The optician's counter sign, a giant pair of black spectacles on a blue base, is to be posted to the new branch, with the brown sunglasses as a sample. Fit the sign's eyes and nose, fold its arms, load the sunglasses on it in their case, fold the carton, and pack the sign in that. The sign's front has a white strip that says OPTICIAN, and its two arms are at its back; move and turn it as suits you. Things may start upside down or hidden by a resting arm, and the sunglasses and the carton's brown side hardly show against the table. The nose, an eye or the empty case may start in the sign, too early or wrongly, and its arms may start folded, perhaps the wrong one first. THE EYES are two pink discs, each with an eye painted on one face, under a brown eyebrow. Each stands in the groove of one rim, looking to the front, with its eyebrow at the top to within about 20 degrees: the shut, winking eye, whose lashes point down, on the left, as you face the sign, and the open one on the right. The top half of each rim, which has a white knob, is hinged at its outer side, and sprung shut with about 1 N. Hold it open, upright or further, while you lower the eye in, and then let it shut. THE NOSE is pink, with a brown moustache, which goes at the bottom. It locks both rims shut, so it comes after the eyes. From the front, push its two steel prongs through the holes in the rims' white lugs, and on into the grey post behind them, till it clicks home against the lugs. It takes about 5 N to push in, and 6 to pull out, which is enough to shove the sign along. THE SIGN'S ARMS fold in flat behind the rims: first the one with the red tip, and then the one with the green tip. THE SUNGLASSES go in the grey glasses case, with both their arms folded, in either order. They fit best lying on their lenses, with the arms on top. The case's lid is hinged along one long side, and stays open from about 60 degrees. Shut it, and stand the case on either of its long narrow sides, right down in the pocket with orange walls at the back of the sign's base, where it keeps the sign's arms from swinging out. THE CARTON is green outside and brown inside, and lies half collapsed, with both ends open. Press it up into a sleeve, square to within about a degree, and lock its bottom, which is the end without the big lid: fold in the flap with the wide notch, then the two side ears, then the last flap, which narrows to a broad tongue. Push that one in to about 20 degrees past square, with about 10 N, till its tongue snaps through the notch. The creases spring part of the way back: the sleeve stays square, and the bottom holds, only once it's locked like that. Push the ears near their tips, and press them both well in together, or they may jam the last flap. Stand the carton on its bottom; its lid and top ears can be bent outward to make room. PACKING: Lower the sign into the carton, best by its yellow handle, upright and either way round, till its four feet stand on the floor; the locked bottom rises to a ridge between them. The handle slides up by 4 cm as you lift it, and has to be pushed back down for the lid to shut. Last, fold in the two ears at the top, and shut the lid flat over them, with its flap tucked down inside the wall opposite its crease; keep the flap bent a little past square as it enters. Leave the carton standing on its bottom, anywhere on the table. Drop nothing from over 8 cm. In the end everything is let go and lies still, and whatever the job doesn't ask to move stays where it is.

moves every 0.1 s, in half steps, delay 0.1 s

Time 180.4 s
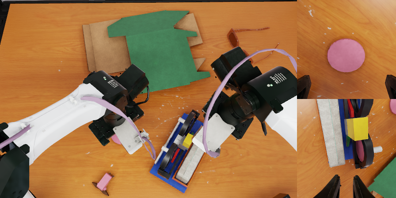C567 R537668301474596506424476560018 L479695308499600500423499436089

L503500503
L503500503
L505500504
L505500504
L504500506
L504500506
L504500506
L505500504
L505520504
L505540504
L503556503
L502564501
L503560503
L505548504
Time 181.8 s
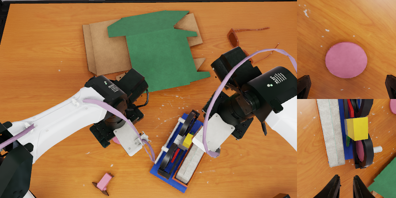C567 R537668301474596506424476560018 L478699308500600501423500436089

L503542503
L504538502
L500540500
L499542497
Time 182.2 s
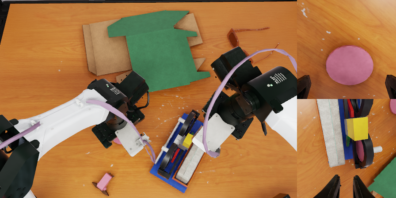C567 R537668301474596506424476560018 L479703309501600502423502436089

L497538497496500505500
L497536497
L497538497
L495534498496500505500
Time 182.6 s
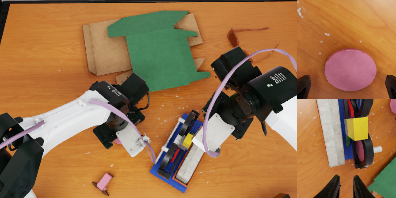C567 R537668301474596506424476560018 L479706309501600502424502436089

L495530498496500505500
L495524498496500505500
L495522496496500505500
L493522495494500504500
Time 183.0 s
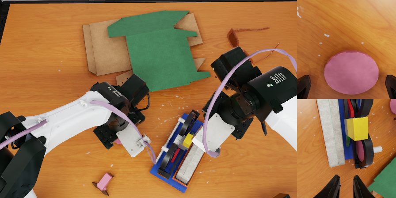C567 R537668301474596506424476560018 L480707309501600502424502436089

L493522495494500504500
L493522495494500504500
L494522493494500504500
L494522493494500504500
L496520494494500504500
L496516494
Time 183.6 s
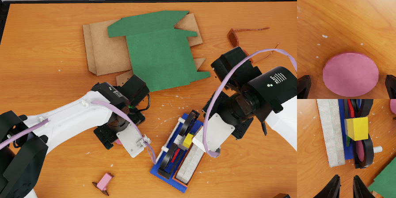C567 R537668301474596506424476560018 L479708309500600502424501436089

L498514495
L497514497
L498514495
L497514497
L498512495
L497512497
L498512495
L497512497
L497512497
L497512497
L498512495
L498514495
L497512497
L497510497
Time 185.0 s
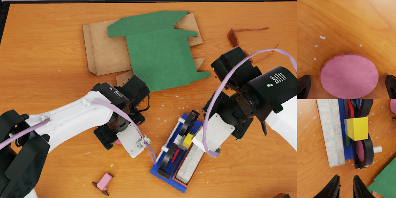C567 R537668301474596506424476560018 L479709309500600501424500436089

L499508497
L499508497
L499508497
L499508497
L499508497
L499506497
L499504497
hold
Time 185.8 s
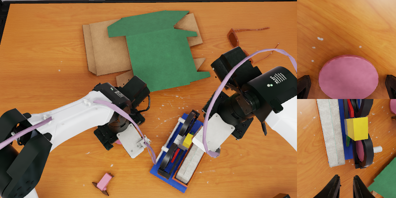C567 R537668301474596506424476560018 L479709308499600500424499436089

L501502498500500500495
L501502498500500500495
L499502497500500500490
L499502497500500500490
L499502497500500500490
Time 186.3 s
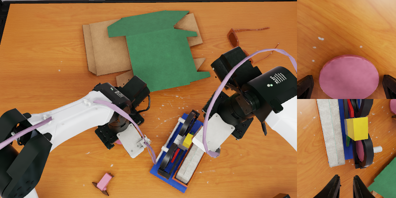C567 R537668301474596506424476560018 L479709309499600500424500436083

L499502497500500500490
L497502497500500500490
L496502498499500502490
L496502498499500502490
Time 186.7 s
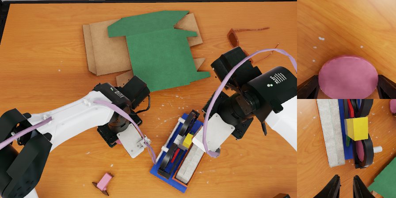C567 R537668301474596506424476560018 L479710309499600500424500436068

L496502498500500500495
L496502498500500500495
L497502497500500500495
L497502497499500502505
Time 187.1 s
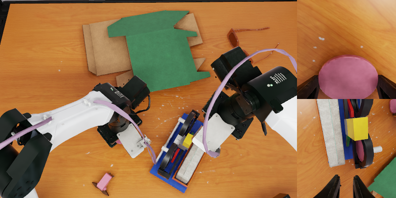C567 R537668301474596506424476560018 L479710309499600500424500436067

L497502497
L497502497
L497502497
L496502498
L496502498
L496502498
L496502498
L496502498
L496502498
hold
L496502498
L496486498
L496470498
L498446499500496500500
L496422498498494499500
L495420502500480496500
L490428502501468494500
L483446499496456494500
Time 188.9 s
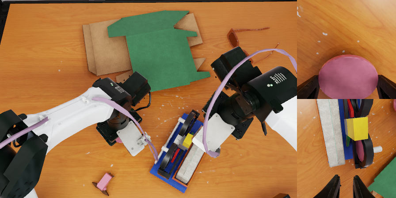C567 R537668301474596506424476560018 L479704308498600498426497433067

L483458499494448493500
L487464501494442493500
L488464501495440491500
L489464500495440491500
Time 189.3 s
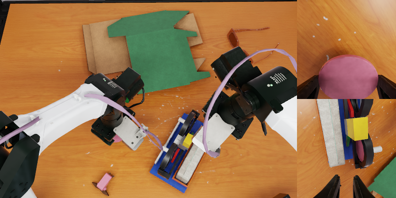C567 R537668301474596506424476560018 L475702308497600495443494418067

L490464502496440489500
L489464500496440489500
L489466500495440491500
L488468497494440493500
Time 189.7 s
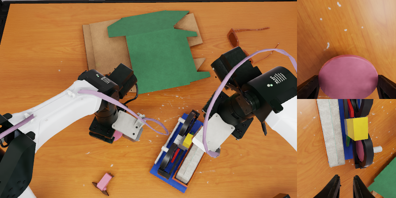C567 R537668301474596506424476560018 L472702309499600492465492407067

L487470494492440492500
L485470494492440492500
L485470494492438492500
L484472491492438494500
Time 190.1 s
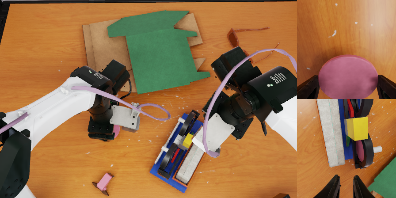C567 R537668301474596506424476560018 L470701309502599489492489401067

L485474489492440494500
L485476489489440495500
L485476489489440495500
L484476491489440495500
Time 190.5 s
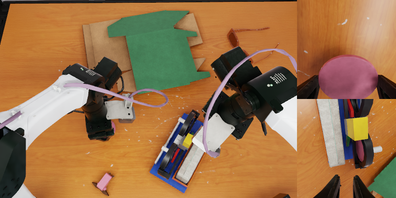C567 R537668301474596506424476560018 L467700309505599486523485404067

L484476491491440496500
L485476489491440496500
L485474489491440496500
L486474492489440495500
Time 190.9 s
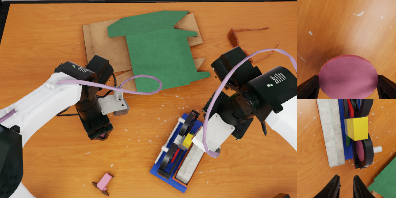C567 R537668301474596506424476560018 L464700309508598483546482413067

L486474492489440495500
L484476491489440495500
L487476490488440497500
L487474490488440497500
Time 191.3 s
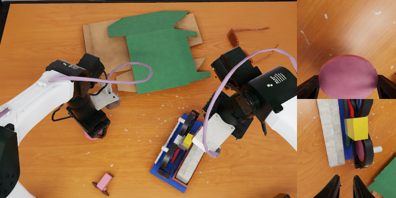C567 R537668301474596506424476560018 L460699309512597481571478433067

L486474492488440497500
L486474492488440497500
L486474492488440497500
L487474490488442497500
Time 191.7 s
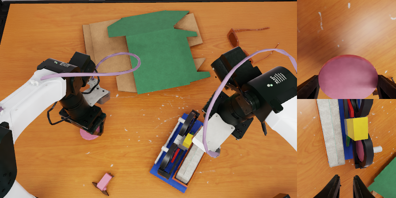C567 R537668301474596506424476560018 L457699309516596479587476457067

L487476490488442497500
L487476490486442498500
L486476492486440498500
R479492502502498505500 L488476493486440498500
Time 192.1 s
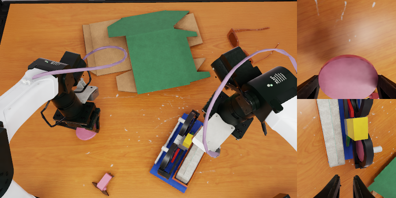C567 R537668301474596506424476560018 L454698309520595478596476483067

R462484503504494511500 L488476493486442498500
R434472506507492518505 L489476491487446499500
R412466507507488525505 L491476491488452497500
R401466506505488528500 L491476490490456498500
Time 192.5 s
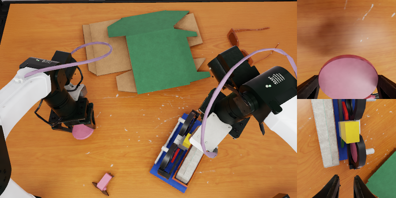C567 R533666302471595508423472557021 L452698309524594477597478511067

R396478508504488530500 L493476490491458496500
R393490510506490531500 L493476490490458498500
R394498508506490531500 L492476492490460498500
R393506510507490534507 L492476492490460498500
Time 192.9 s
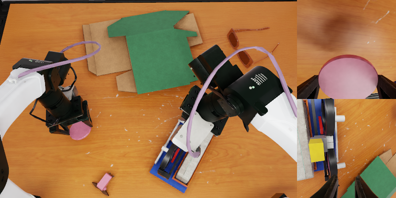C567 R520663303460591508422461550022 L450698309528593477593480531067

R393518510505490533507 L492478492488462497500
R394530508505488533505 L492478492488462497500
R389534508503488532505 L493478490488462497500
R388532507505486533500 L493478490488460497500
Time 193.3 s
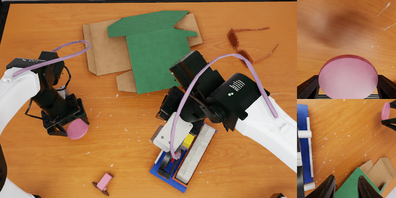C567 R506665304448585509425450543029 L448697309530592477586483547067

R387526509507486534500 L493478490488460497500
R388526507507486534500 L493478490488460497500
R388526505506486536500 L493478490488460497500
R389524503506486536500 L493478490488462497500
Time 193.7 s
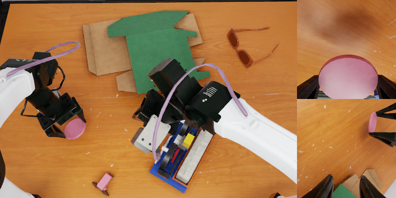C567 R492671306438578508429439536033 L446697309534591477577488563067

R389524503506486536507 L493476490488460497500
R389520503508486536507 L492476492488460497500
R390520502508484536505 L493476490488460497500
R393520501508484536500 L493476490486462496500
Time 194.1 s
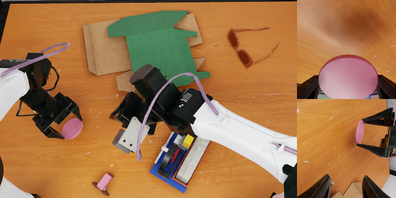C567 R479675307429570507434431530039 L444697309536591478566492575067

R396518498506484536500 L496478489486462496500
R405510497507486534500 L495478491488466497500
R421500496507488529500 L498478490490472498500
R429488497507488529505 L498478490488470497500
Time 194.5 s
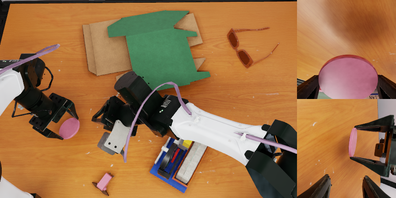C567 R465683308421561504441422523040 L442696309539590479551498586067

R437480498506490527505 L496478489488468497500
R439478499507490525500 L495478491488468497500
R449478497504492521500 L498480490489472495500
R461476494503494519500 L496478489486466496500
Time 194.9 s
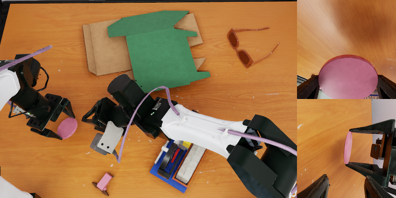C567 R459684308417556502446418519044 L441696309541589480540502592067

R470476493502496516500 L493478490482458496500
R477476492501496513500 L494480489485464495500
R480480491500496511500 L494480489482462496500
R483482490498496510500 L494480489482458496500
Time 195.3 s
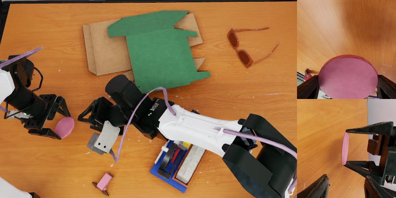C567 R456684309415553503449416517044 L438696309544588482523509597067

R483482490499496508500 L497480488485466495500
R483484490499496508500 L497482488485468495500
R482484492499496508500 L500480489486472496500
R483484490499496508500 L503480488489478495500
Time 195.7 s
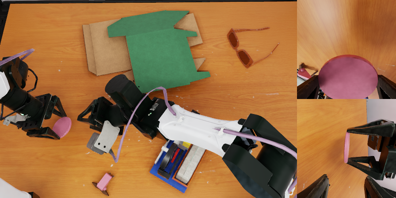C567 R456683309415552502449416517044 L437695309546587483508515599067

R484486491499496508500 L505482489493486495500
R484488491499496508500 L507482490495492496500
R484488491499496508500 L507482490498494495500
R484486491499496508500 L507482490498496495500
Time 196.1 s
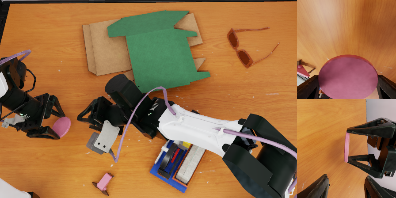C567 R456683309415552502449416517044 L436695309547587483503518598067

R484488491499496508500 L507482490498496495500
R484488491499496508500 L507482490498496495500
R484486491499496508500 L507482490498496495500
R484488491499496508500 L507482490498496495500
R484488491499496508500 L505482489498496495500
R484486491499496508500 L504484491
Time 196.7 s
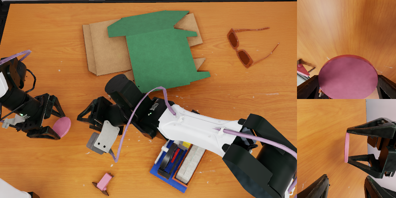C567 R456683309415552502449416517044 L437695309548586483502518598067

R484488491499496508500 L503486493
R484488491499496508500 L504490495
R484486491499496508500 L503492497
R484488491499496508500 L502492496
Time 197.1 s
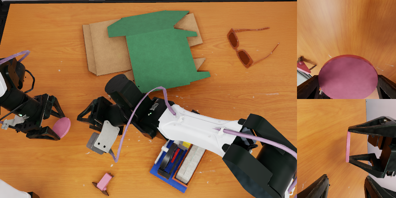C567 R456683309415552502449416517044 L437694308549585483501519598067

R484488491499496508500 L502492496
R484488491499496508500 L502492496
R484488491499496508500 L502492496
R484488491499496508500 L502492496
R486488492499498506500 L502494496
R489490495 L501496498
R494490499
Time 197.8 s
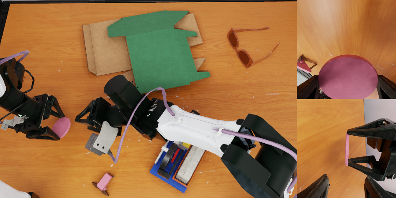C567 R455683308414551501450415517044 L437693308549585483501519598067

R497492503
R499494502
R499496502
R499496502
R499496502
R499496502
hold
R499496502
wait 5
R491508500
R480516500
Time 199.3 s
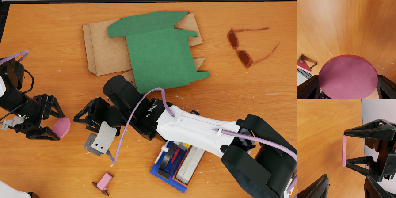C567 R454682308413549501451414517044 L437693308550585483501519598067

R468528499
R462538496
R466538498
R469528501501502498494
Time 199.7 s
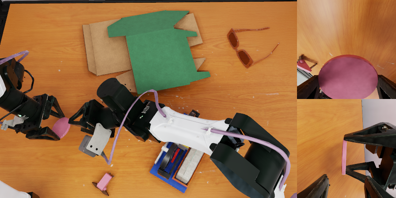C567 R450684307413549499452414517044 L437693308550585483501519598067

R473518508502504501494
R476512509502504501492
R482512507503504499495
R487514505
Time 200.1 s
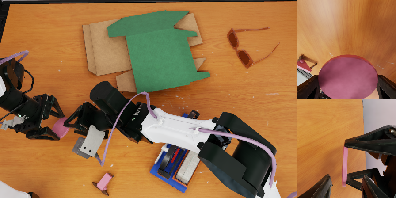C567 R445688307412548499452414517036 L437693308550585483501519598067

R487514505501504498495
R487516505
R487518505
R491516505
